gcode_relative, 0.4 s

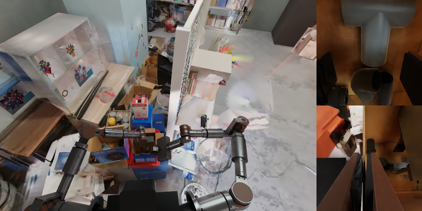R 329 -42 427, 4 71 -71, 100 -2 3, 3. L 421 11 303, -1 -7 -100, -2 -100 7, 54. Camera -72 -57 1453, 62 -4 -78, -6 -100 0

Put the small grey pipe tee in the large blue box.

T1 G91 G1 X0.0 Y0.0 Z0.0 A0.0 B0.0 C0.0 S0.0
T2 G91 G1 X2.9 Y-1.0 Z-6.1 A-0.1 B-0.1 C0.1 S52.5
